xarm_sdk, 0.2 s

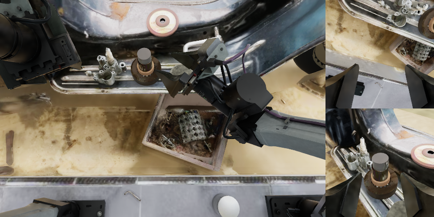R 372 58 136, 62 77 13, 78 -62 -3, 62. L 312 283 213, 43 9 -90, 35 -93 8, 75. Camera 119 76 552, 31 -1 -95, -1 -100 1
right.set_servo_cartesian([372.2, 57.8, 135.8, -13.0, -82.1, -115.5])
right.set_gripper_position(609)
left.set_servo_cartesian([311.9, 282.6, 212.8, 174.9, -25.8, 23.0])
left.set_gripper_position(729)

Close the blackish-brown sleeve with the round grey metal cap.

right.set_servo_cartesian([369.4, 57.4, 137.0, -11.5, -82.1, -116.2])
right.set_gripper_position(600)
left.set_servo_cartesian([312.0, 282.5, 212.8, 174.9, -25.9, 23.0])
left.set_gripper_position(737)
